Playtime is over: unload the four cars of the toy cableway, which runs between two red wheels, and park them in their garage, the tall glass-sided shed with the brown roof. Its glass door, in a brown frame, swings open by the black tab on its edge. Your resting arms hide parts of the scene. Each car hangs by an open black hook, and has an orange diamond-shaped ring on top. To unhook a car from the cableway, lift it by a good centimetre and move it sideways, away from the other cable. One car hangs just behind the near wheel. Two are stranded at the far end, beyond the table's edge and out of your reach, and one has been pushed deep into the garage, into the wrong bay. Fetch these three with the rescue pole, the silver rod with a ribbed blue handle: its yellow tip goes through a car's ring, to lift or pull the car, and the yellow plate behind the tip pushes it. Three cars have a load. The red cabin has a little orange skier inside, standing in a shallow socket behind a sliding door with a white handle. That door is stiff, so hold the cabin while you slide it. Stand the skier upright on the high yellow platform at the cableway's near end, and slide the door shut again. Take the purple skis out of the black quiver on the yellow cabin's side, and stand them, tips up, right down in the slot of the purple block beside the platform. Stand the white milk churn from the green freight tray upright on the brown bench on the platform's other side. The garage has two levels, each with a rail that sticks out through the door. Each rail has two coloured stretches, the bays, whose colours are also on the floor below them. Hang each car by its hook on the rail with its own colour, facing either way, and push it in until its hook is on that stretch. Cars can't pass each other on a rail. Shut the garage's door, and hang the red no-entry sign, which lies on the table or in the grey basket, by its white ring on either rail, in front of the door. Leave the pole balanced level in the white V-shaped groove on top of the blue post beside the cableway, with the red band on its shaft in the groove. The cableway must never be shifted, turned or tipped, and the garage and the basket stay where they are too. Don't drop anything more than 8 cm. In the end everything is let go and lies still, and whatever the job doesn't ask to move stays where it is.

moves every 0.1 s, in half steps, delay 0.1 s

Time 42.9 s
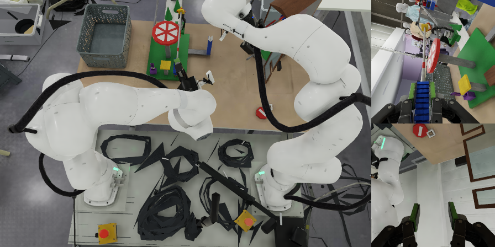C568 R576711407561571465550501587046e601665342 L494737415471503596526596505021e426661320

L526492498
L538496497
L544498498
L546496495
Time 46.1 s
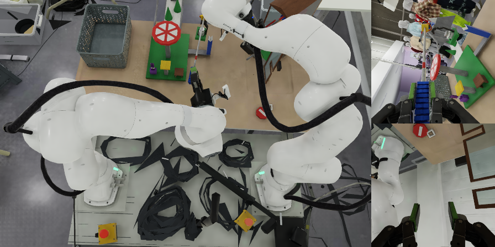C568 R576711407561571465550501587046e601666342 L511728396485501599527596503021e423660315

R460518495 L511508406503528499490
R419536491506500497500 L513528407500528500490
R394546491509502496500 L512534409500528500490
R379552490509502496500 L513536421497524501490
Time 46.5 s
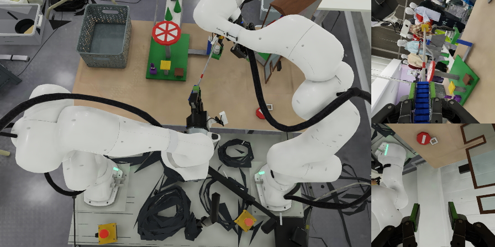C568 R565716405562571467550497587046e598668346 L514730375506500600527596498021e414659309

R385550491507502495500 L510534430497520501490
R400558501505504496500 L509530448497514501490
R406570507 L507528456497512501490
R425588517498504499500e441558539 L504520471497508501490
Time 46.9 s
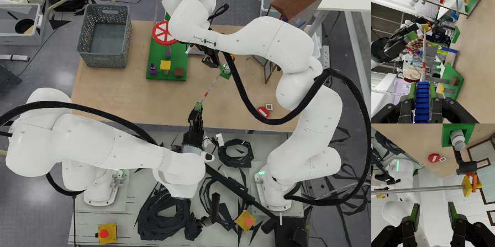C568 R541729403564571469551491586046e587678357 L516737362519502598526596493021e412659307

R440596523497506501500e448558534 L504514480498506499490
R471592532494506503500 L502508492
R494584537491506504500 L501504498
R541556551493504505500
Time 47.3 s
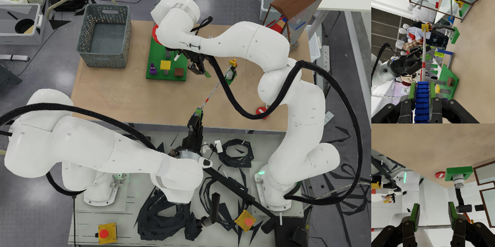C568 R531748408562570464554495584046e579689365 L517739358523503597525596491021e412659307

R570532555495502504500
R571506545
R554500531498500504500
R518502512
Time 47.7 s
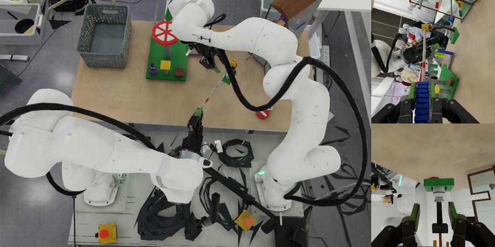C568 R544754418558570460557500582046e586690369 L517739358523503597525596491021e412659307

R507500504
R500500500
hold
hold
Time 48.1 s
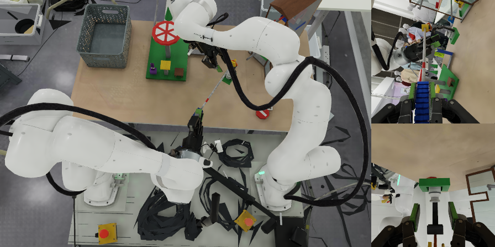C568 R545755418558571460556501583046e587690369 L517739358523503597526596491021e412659307

hold
R508506498
R515514492503498499500
R529526484
R535534476503498499500
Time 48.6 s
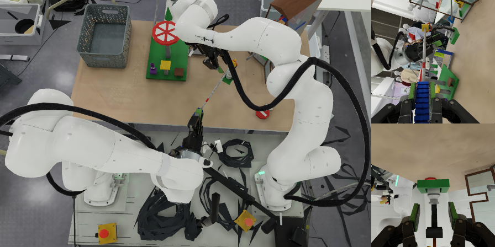C568 R547756418559571461555500583046e589688368 L517739358523503597526596491021e412659307

R533532477
R524528481
R513516489
R509510491
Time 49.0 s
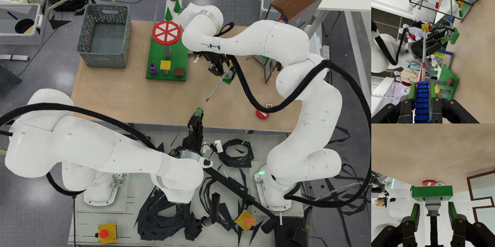C568 R553762414560571462555498584046e594683365 L517739358523503597526596491021e412659307

R503504495500500500460
R499502497500500500460
R496500498500500500460
R498500499500500500467
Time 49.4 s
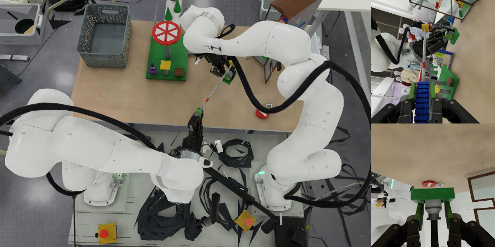C568 R554763413560571462554498584030e595682365 L517739358523503597526596491021e412659307

R498500499500500500474
R500500500500500500474
R500500500500500500474
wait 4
R500496500
R500490500
R499480502
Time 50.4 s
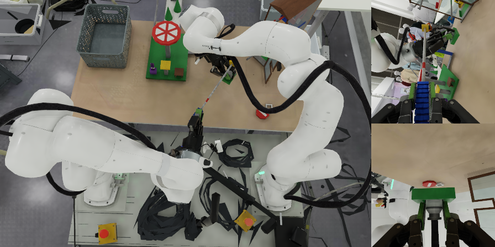C568 R554763413560571462554498584027e595682364 L517739358523503597526596491021e412659307

R497472501
R487472507
R478476511
R465480522
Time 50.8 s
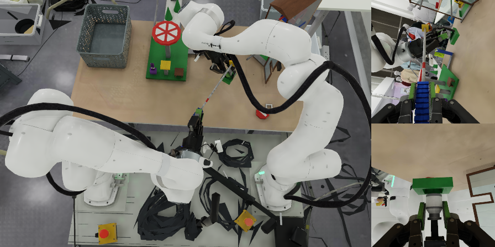C568 R552758414560571463554498584027e594682365 L517739358523503597526596491021e412659307

R459482530
R461484527
R469486520
R487492511
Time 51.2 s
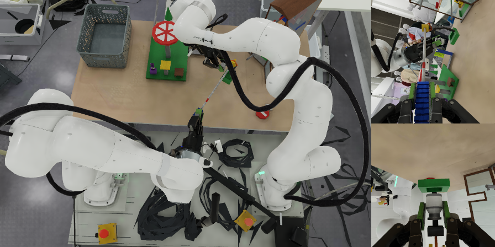C568 R545755419560571462555498584027e587689368 L517739358523503597526596491021e412659307

R497496505
hold
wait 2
R496502498500508500490 L501506507500502500490
R492502498500516500490 L501510516500506500490
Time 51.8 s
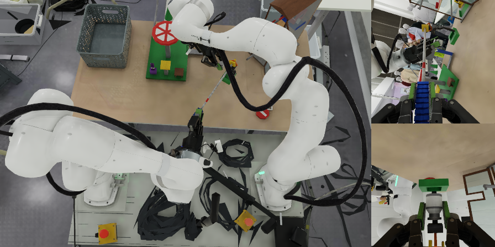C568 R544754420560571462555498583027e585691369 L517739358523503597526596491021e412659307

R481506492499532502490 L500518534500510500490
R473510490497542501490 L499522545500512500490
R468510488496548503490 L499530561500518500490
R468508488497548501490 L502538569499520502490
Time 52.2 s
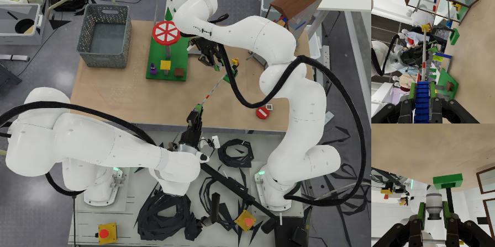C568 R540756418549571449573498568027e584695372 L517743365529503596525596490021e411658308

R469506486499546502490 L498540576499522502490
R468508488499546502490 L501536575498522499490
R470512489499548502490 L502532560498520499490
R471512487497548501490 L500530552499516502490
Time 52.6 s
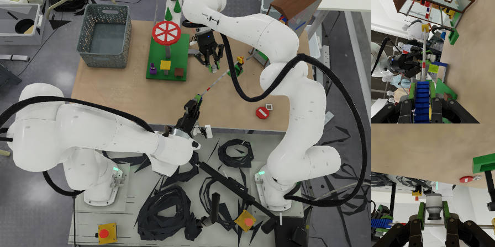C568 R534758416529571435592499540027e588697375 L517751380543504590522596485021e411658311

R471510487499548502490 L505518532500510500490
R469508486499548502490 L503512524500508500490
R471510487499548502490 L502504510
R472512485499548502490e533450468
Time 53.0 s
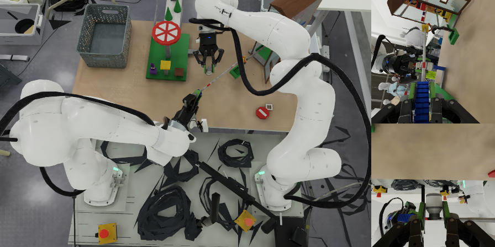C568 R528760414505570429600500506027e596692374 L517755387549504587521597484021e413658313

R471512487499548502490e528446460
R469510486502546501490
R466510491502546501490
R467514494501548503490
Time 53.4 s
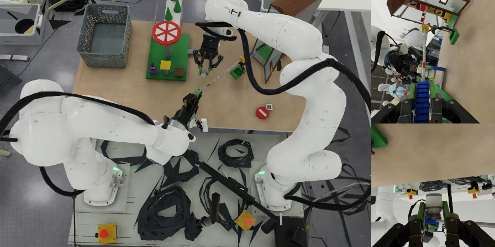C568 R522762413480570432596500472027e602683367 L518755387550504587521597484021e413658313

R466512500499548502490
R463512505500548500490
R457510513502548501490
R456510520501548503490
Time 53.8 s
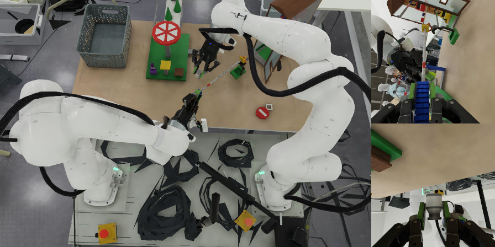C568 R515764414458570443581500441027e605676359 L517755387550504587521597484021e413658313

R455510526499548502490
R451510533499546502490
R446512537500546500490
R444512541500548500490
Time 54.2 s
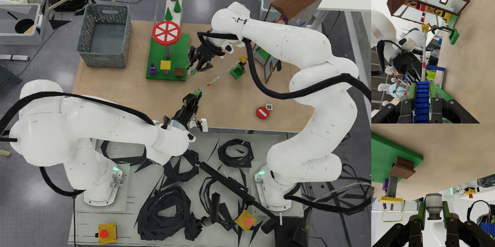C568 R505767421441570460557501418027e604673355 L517755387550504587521596484021e413658313

R446512542499546502490
R451514542499544502490
R463526530497534501490
R470540523500524500490
